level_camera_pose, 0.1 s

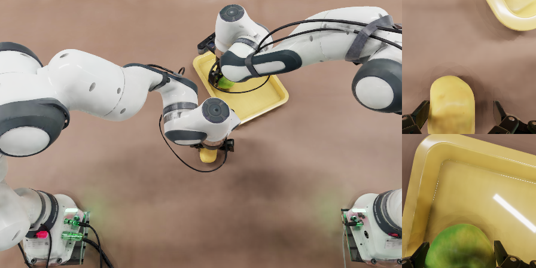R 71 1001 607, 0 100 0, 73 0 69, 84. L 19 1013 316, 0 100 0, 99 0 -11, 84. Camera 1029, -2 94 35, 100 2 0
R518750402500600500573500569084 L505753329500600500599500489084

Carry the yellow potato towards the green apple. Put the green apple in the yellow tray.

R518750402500600500573500568084 L504752329500600500599500489084
